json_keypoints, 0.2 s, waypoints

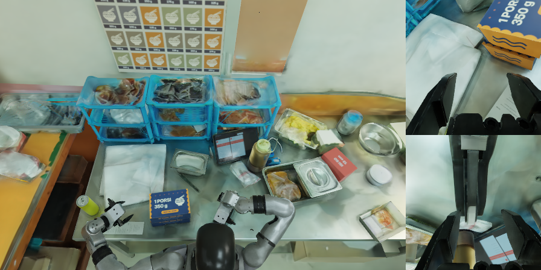R 231 -54 125, 28 -4 -96, 40 91 8, 48. L 175 363 125, 64 -47 -61, -73 -63 -28, 59. Camera -124 37 1131, 57 3 -82, 5 -100 1
{"right": {"points": [197.0, -50.1, 239.7, 217.3, -85.6, 121.8, 244.4, -23.2, 127.4]}, "left": {"points": [98.7, 419.4, 198.3, 146.8, 338.4, 114.2, 204.1, 388.2, 136.0]}}

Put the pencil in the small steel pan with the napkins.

{"right": {"points": [204.1, 2.6, 221.7, 255.0, -2.6, 110.9, 253.0, 40.8, 116.7]}, "left": {"points": [99.4, 419.8, 198.6, 146.5, 337.9, 114.6, 204.5, 388.3, 135.8]}}
